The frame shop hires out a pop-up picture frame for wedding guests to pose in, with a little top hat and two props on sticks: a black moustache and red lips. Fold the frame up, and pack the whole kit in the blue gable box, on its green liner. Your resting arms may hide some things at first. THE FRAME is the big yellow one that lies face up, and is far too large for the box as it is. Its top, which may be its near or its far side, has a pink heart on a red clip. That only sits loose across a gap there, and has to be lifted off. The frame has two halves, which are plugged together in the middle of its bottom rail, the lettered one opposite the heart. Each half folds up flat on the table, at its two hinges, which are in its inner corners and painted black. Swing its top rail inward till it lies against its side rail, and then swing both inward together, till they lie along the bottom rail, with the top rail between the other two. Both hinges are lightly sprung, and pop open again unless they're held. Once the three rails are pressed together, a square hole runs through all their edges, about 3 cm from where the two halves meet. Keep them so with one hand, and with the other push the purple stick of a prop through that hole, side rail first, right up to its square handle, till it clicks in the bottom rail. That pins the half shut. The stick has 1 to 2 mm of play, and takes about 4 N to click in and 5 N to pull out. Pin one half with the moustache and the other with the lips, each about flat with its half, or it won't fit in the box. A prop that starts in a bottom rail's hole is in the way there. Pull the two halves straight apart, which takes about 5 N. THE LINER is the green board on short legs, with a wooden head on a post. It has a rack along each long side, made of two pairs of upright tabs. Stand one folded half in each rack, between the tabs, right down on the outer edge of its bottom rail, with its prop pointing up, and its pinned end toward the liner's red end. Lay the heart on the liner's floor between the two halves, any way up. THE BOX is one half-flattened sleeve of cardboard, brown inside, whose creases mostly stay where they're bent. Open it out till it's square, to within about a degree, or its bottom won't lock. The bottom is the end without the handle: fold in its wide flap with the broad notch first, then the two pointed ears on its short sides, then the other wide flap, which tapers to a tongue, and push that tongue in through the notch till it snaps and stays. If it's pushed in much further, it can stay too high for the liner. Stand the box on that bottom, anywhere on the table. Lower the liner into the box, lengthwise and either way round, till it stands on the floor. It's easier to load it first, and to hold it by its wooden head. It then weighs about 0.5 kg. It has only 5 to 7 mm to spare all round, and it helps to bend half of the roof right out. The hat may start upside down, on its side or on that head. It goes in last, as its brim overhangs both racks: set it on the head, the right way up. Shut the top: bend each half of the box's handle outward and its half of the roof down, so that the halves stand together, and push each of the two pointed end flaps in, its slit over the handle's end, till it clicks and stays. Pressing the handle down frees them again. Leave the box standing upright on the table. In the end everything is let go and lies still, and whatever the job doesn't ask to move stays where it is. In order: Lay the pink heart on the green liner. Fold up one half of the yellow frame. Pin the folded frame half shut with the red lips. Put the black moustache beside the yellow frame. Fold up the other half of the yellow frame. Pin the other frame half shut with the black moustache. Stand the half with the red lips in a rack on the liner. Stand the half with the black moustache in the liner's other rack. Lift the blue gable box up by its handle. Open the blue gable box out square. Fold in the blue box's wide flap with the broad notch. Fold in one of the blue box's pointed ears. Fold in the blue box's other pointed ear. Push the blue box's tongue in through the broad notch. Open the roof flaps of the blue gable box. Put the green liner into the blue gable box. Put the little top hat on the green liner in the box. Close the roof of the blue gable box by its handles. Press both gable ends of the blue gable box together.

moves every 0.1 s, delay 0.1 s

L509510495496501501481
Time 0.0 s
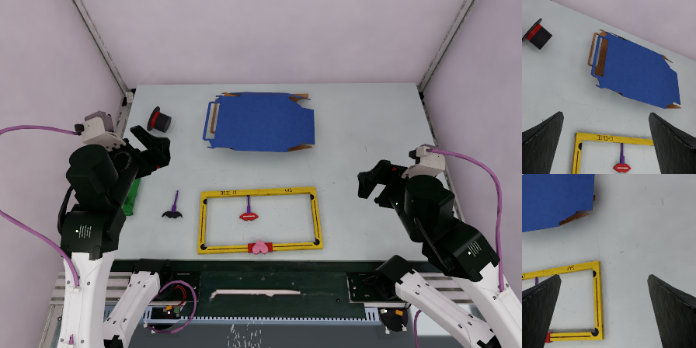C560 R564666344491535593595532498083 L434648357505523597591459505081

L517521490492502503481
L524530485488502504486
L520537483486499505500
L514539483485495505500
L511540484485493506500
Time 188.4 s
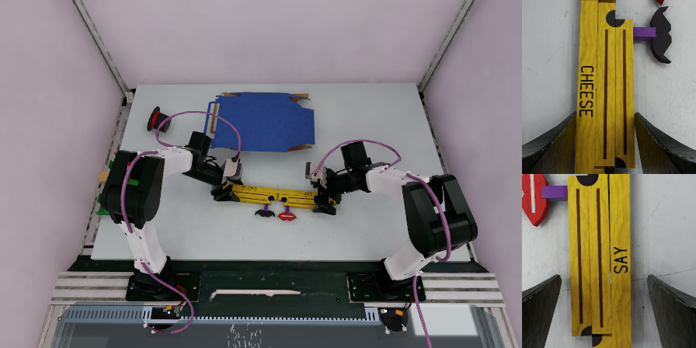C560 R534730359424565507511502599082 L480729364585552488487499401054

R496499498500498503460
R496499498500498503460
R497499499501498503460
R497499499501498503460
R497499499501498503460
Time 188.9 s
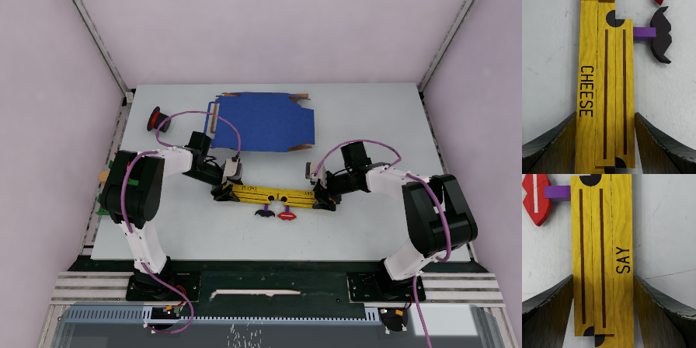C560 R534730358424565507511502599055 L480729364585552488487499401054

R496499498501498503490
R496499498501498503490
R496499498501498503490
R497499499500498503490
R497499499500498502490
R497499499
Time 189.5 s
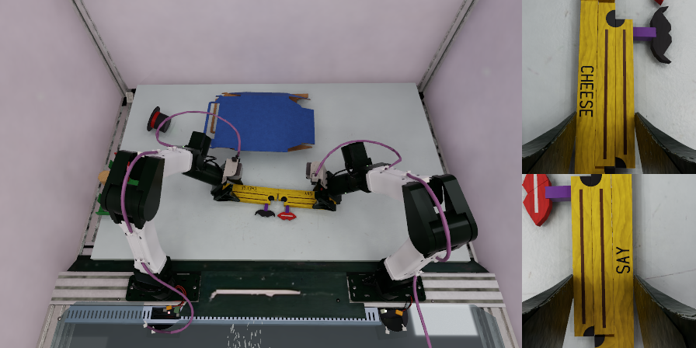C560 R534730358424564507510502599055 L480729364585552488487499401054

R496499499
R497499499
R497499499
R497499499
R497499499
R497499499
R497499499
R499497500500499501490 L500497501
R500495501500500500490 L500495500
R504497502500501498490 L496497501500499502490
R507500502499502496490 L493499502500498504490
R511503501499503495490 L490502503500497505490
R513505501498504493490 L488503504500497507490
R516507500497505491490 L485505505501496508490
R520509500497506490490 L481507506501495510490
R523512500497507488490 L478509507501495511490
R527514499496508487490 L474511508501494513490
R526514499496508487490 L474511508501494513490
R526514499496508487490 L474511508501494513490
R526513499496508487490 L474511508501494513490
R526513499496508487490 L474511508501494513490
R524510499497506489490 L476509506500495511490
R522508498497505492490 L478506505500496508490
R520505498498503494490 L480504504500497506490
R519503499499502495490 L482502503501498504490
R517501500500501497490 L484500503501499501490
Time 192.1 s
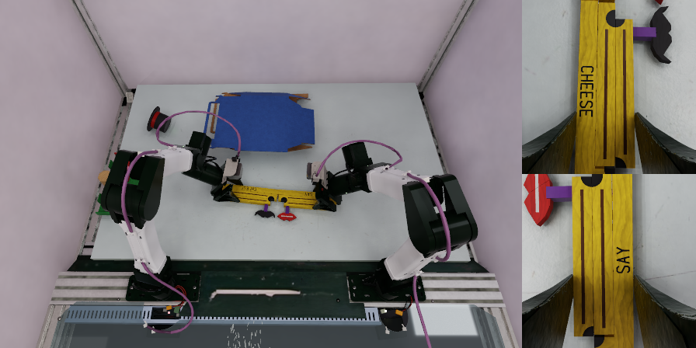C560 R534729357422563505509503600055 L480729364585552487486497401054

R514499501501500498490 L486498503502500499490
R515501502501501497490 L486498504
R515502502502501495490 L486499504503500501490
R515504503502502494490 L486499505503499502490
R515504504502502493490 L486499506504499503490
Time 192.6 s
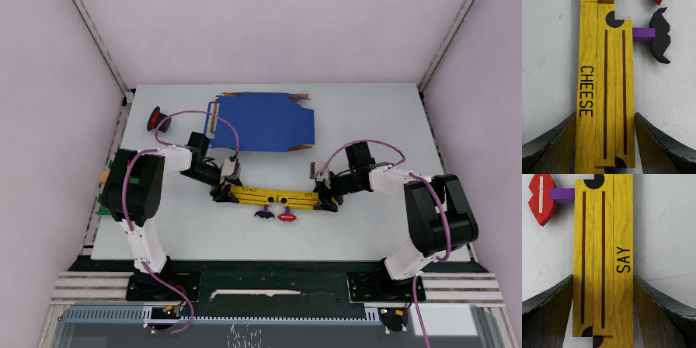C560 R534728357420559503508505600055 L480728363586549485485495401055

R515504504502502493490 L487499506504499503490
R515505504503502493490 L487499506504499503490
R515505505503502492490 L487499506504499503490
R515505505503502492490 L487499507505499503490
R515505505503502492490 L487499507505499503490
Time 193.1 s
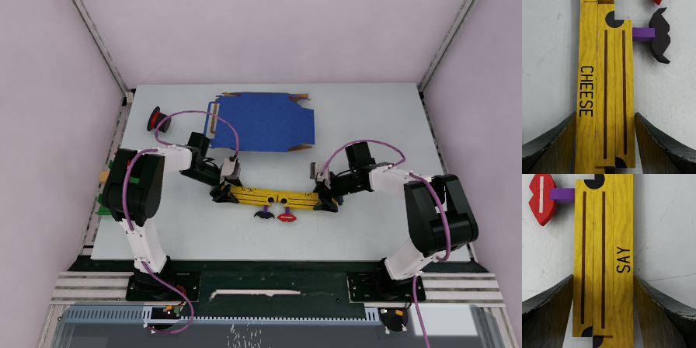C560 R534728356419559503507506600055 L480728363586549484485495401055

R515505505503502492490 L487500507505499503490
R515504505503502492490 L487499507505499503490
R515504505503502492490 L487499507505499503490
R515504505503502492490 L487499507505499503490
R515505505503502492490 L487499507505499503490
R515505505503502492490 L487499507505499503490
R506503507503502492490 L496498506505498503490
R497501508503502492490 L505496505505498503490
R498501508503502492490 L504496505505498503490
R500501509503503493490 L503496506505499503490
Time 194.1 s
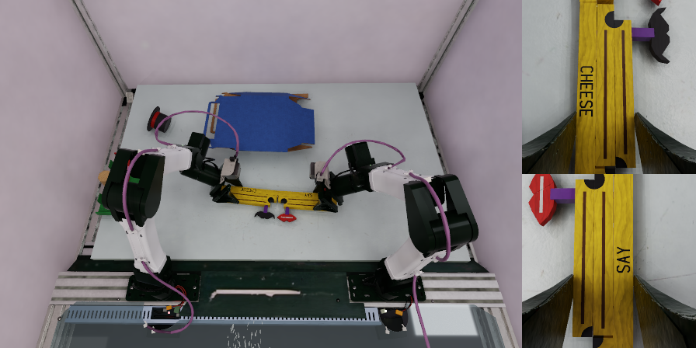C560 R534729356421561503508505600055 L480729363585550485486494401055

R500499509503502495490 L501495507506499502490
R500498509503502495490 L501495507506499501490
R504501509503504493490 L497498509506498504490
R509504509502505491490 L493501510506497506490
R513507509501506489490 L489503512506496508490
R517510509501507487490 L484506513506495510490
R521513508500509485490 L481508514506494512490
R525515508500510484490 L478511514506494514490
R529517507499511482490 L473513516506493516490
R533520506498512480490 L469515517506492518490
R532520505498511480490 L469515517506492518490
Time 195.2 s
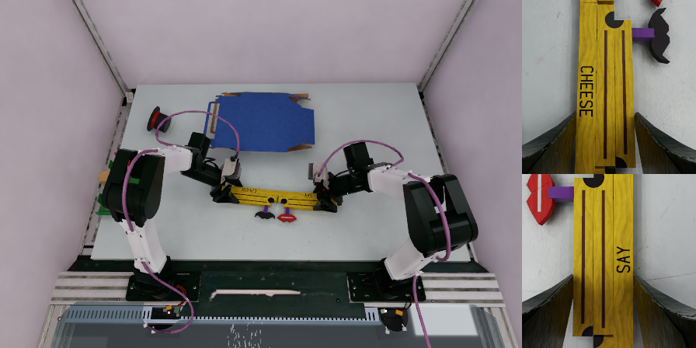C560 R534729356421562503508505600055 L480729363585550485486494401055

R532519505498511480490 L469515517506492518490
R531519505498511480490 L469515516506492518490
R531519505498511481490 L469515516506492518490
R528516505499509483490 L472512515506493515490
R526513505500508486490 L475509513506495512490
R522509505500506489490 L478507512506496510490
R520506504501504492490 L481504510506497507490
R517503504502503494490 L484501509506499504490
R514500504502501496490 L486498507506500501490
R514501505502502496490 L486498508505499502490
R514501505502502496490 L486498508505499502490
R515502506503502494490 L487499508505499502490
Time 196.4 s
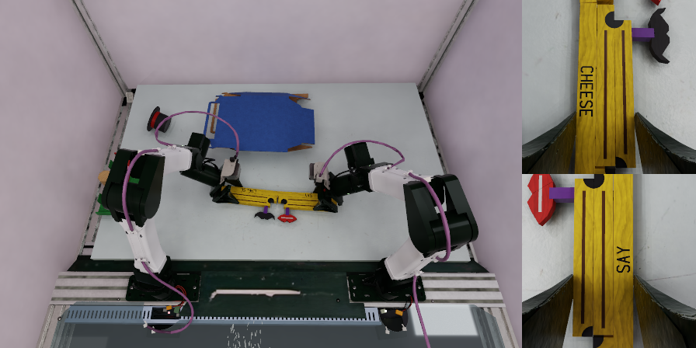C560 R534729356420560503507505600055 L480728362586549484485494401055

R515503506503502494490 L487499509505499503490
R515503506503503494490 L487499509505499503490
R515503506503503494490 L487499509505498503490
R515503506503503494490 L487499509506498503490
R515503507503503493490 L487499509506498503490
